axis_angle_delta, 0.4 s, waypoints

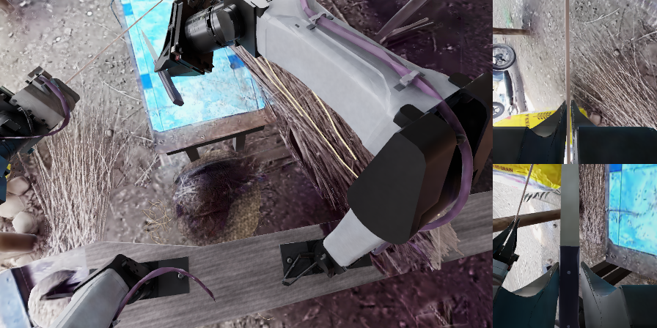R 385 99 167, 33 73 -60, 8 -65 -75, 21. L 337 359 119, 85 -2 -53, -46 -53 -71, 3. Camera 63 6 532, 30 -10 -95, -12 -99 6

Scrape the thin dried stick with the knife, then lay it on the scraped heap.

right position: -2.6 4.7 4.2; rotation: 0.86 0.24 -0.44 9.0; gripper: 0.0
left position: 0.1 -1.9 -0.2; rotation: 0.56 -0.55 -0.62 20.7; gripper: 0.0
